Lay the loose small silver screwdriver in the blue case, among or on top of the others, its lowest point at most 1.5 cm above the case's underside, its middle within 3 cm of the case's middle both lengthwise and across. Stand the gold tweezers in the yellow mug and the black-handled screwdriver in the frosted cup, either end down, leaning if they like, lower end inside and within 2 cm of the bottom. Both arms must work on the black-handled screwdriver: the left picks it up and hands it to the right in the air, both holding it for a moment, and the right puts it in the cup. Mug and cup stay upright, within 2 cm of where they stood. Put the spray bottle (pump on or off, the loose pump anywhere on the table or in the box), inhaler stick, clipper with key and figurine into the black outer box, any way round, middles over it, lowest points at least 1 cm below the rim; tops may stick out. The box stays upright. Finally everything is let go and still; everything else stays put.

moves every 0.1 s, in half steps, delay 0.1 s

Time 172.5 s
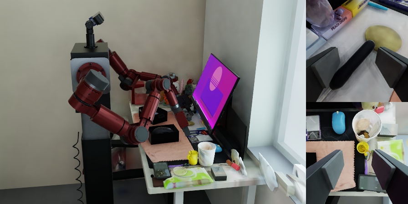C520 R544677625540591506515500401045e484662588 L562714764546574451428500431054e462653808

L484504503500504500477
L492502501500502500475
L498502502500500500480
L500502502500500500489
L500502502500500500490
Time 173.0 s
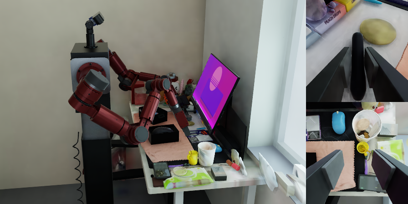C520 R544677625540591506515500401045e484662588 L559715765545574450425500434020e460654810

L500500500500500500490
hold
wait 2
L500494500
L498488502
L492468503
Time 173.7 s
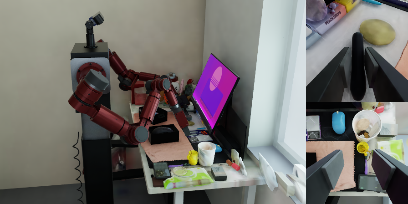C520 R544677625540591506515500401045e484662589 L558714765545574450425500434020e459655811

L484452503498502498490
R496494524508494499500 L477448488493508491490
R493488548514488497500 L474450476489510487490
R489482575522480498500 L470450446481514479490
R485476595530472496500 L466448419474520472490
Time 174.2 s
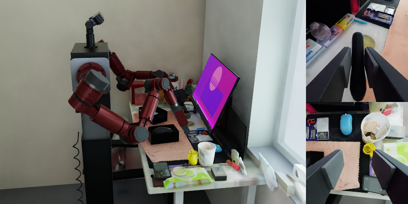C520 R543675635541589520524510403045e483663591 L552699758548563439420503440020e453659814

R481472603534472494500 L464452407470522472490
R479470605534472494500 L467454401470522472490
R475470604535472490500 L467454397470522472490
R471470602537474489500 L469452396470520472490
R465472602539478485500 L469452396472520472490
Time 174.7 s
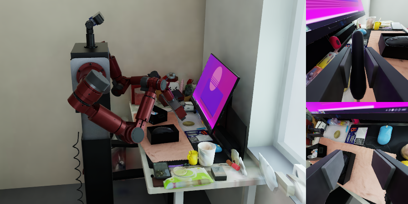C520 R537666664537572559551537422045e477667596 L543686731545529416411513456020e447668806

R465472600539480481500 L469452396472522472490
R470486588531484484500 L471452400470520474490
R478496579527490488500e469520486 L473452402472520474490
R492506562517494493500e494508477 L479462422479514481490
R505522538502498496500 L488470445483510487490
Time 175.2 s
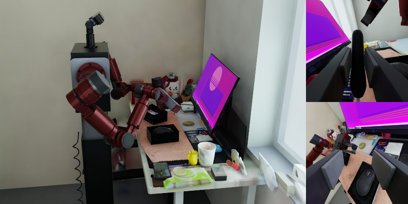C520 R531662687537546581565549442045e467673597 L536674706532497405409526469020e448671790

R505510520 L492486473490506493490
R498502506e505500492 L500492494
R498500500e505500490
hold
hold
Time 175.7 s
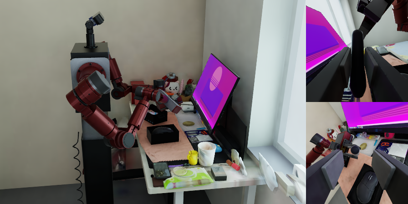C520 R532663690537545581566548442045e467673596 L535672702529492405409527470020e449671785

hold
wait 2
R507506521500502498491
R511514541498506496491
R509516541
R510514533e520488499
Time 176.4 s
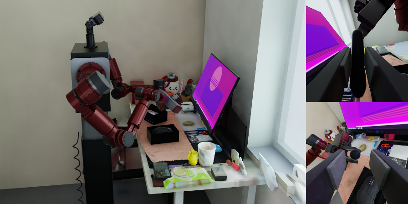C520 R534665695540545580566546440037e467672599 L535672702529492405409527470020e449671785

R509508521e523490488
R507508509
R504502504500500498471
R500500500500500498471
R500502500500500500488
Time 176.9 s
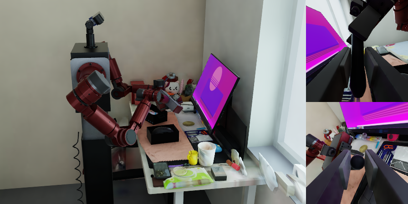C520 R535666699541545580566546440020e470671599 L535672702529492405409527470020e449671785

R500500500500500500490e509496491
R500500500500500500490e509496491
R500500498500500500490
hold
hold
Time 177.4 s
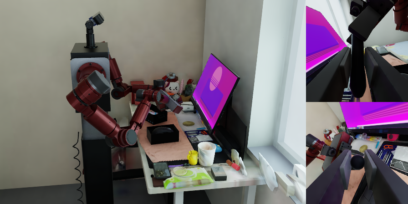C520 R535666699541545580566546441019e470671598 L535672702529492405409527470020e449671785

hold
hold
L500500500502500500526
L500502500502500500526
L500502500500500500512
hold
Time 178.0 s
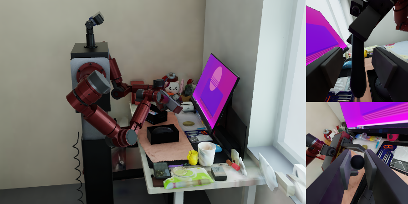C520 R535667699541545580566546441019e470671598 L535672702529493405409527470045e449671785

hold
hold
L500500506
L497500512
R503500492496502500490 L492502528
R505498484494506500490 L487504541
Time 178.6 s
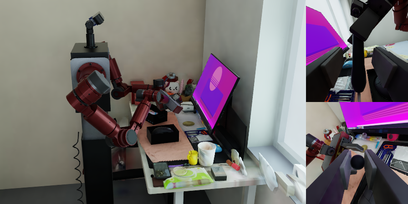C520 R535667698541546579565545439019e471670597 L534672705529493405409528470045e447672787

R515490459486512497490 L482502561
R520488437476518494490 L479500577
R530480412468526492490 L478496581
R536476390463532491490 L478492581
R536474384461534489490 L481492567
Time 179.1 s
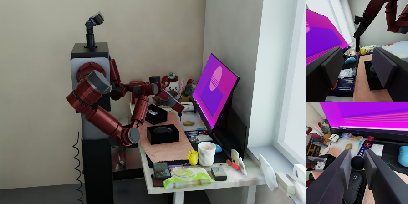C520 R541664681556559558554527420019e475668597 L528671722529492405409527470045e442674795

R536474384461532487490 L486492551
R534480384461532489490 L492496526
R532486382463534489490 L500502506
R530492388465532490490 L500502502
R530500390466530494490
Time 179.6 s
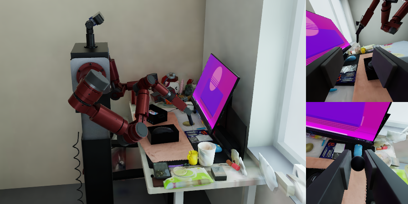C520 R550660647574567512525489404019e483662595 L526669731529493405409527470045e438674800

R524510421476520496490
R517520453486512497490e491512487
R518540471494506498490e479522484
R519556483
R519566479
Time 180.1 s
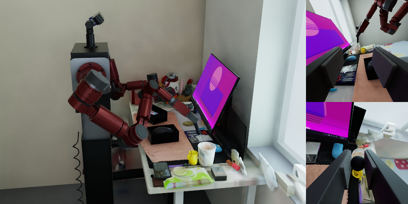C520 R557667631577564492511474404019e482663589 L526669731529493405409527470045e438674800

R521570479
R521568481
R521566481
R517554483
R511542485
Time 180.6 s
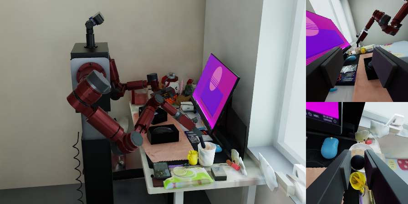C520 R562683628577564491511474404019e478667582 L526669731529493405409527470045e438674800

R507526490
R504514494
R502506498
Re493504508
Re493504508
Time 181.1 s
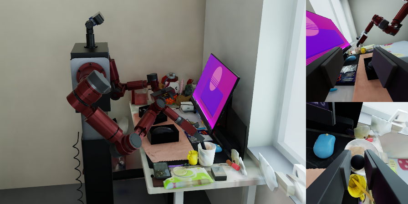C520 R564688626576564491511474404019e476668580 L526669731529493405409527470045e438674800

hold
hold
hold
R500502500500500500526
R500502500500500500526
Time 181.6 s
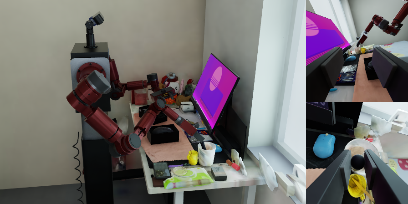C520 R564688626576564491511474404025e476669581 L526669731529493405409527470045e438674800

R500500500500500502513
hold
R498494502
R494490502
R486478503
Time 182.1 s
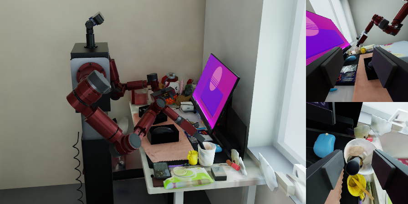C520 R563687626576565491511474404045e476669581 L526669731529493405409527470045e438674800

R478466502
R468448506
R459436507
R463442509
R469450510
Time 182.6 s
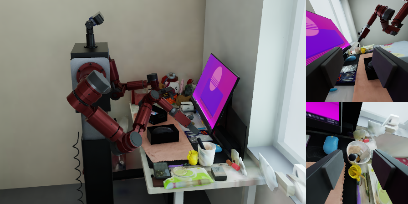C520 R554674627576565490511473404045e477668584 L526669731529493405409527470045e438674800

R483472507
R498492504
hold
hold
hold
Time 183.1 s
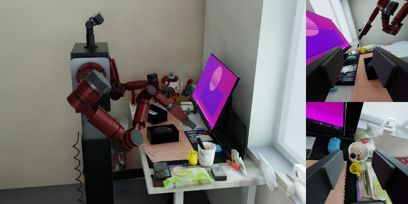C520 R552670628576565491511474404045e478667586 L526669731529493405409527470045e438674800

hold
hold
hold
hold
hold
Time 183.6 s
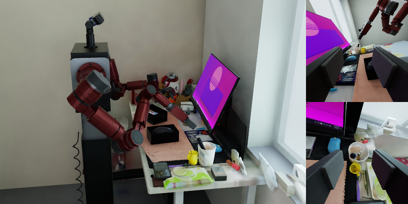C520 R552670628576565491511474404045e478667586 L526669731529493405409527470045e438674800

hold
hold
hold
hold
hold
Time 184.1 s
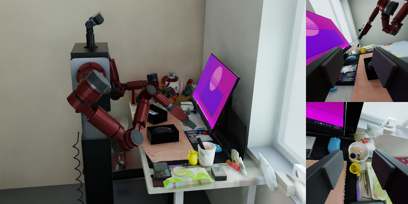C520 R552670628576565491511474404045e478667586 L526669731529493405409527470045e438674800

done
